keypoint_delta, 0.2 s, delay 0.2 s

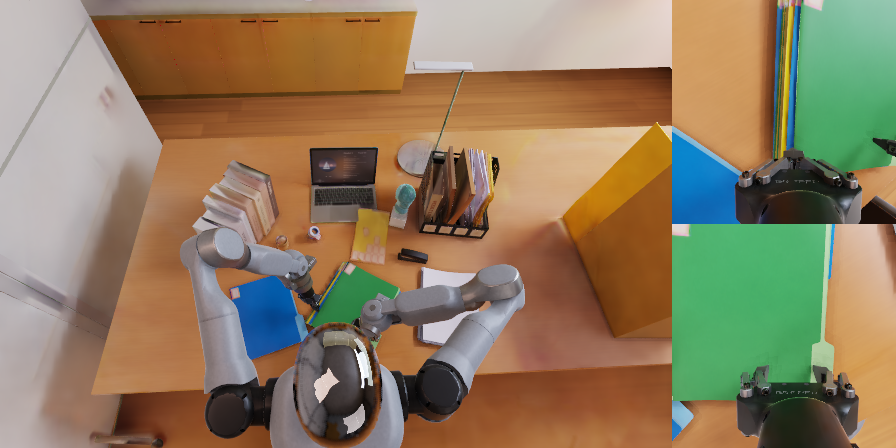R 110 1320 345, -5 100 6, 88 8 -47, 64. L -58 1321 435, 27 94 -21, 83 -34 -44, 0. Camera 1361, 1 85 53, 100 -1 0

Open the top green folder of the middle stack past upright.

R507488498489492507479503511 L500501499
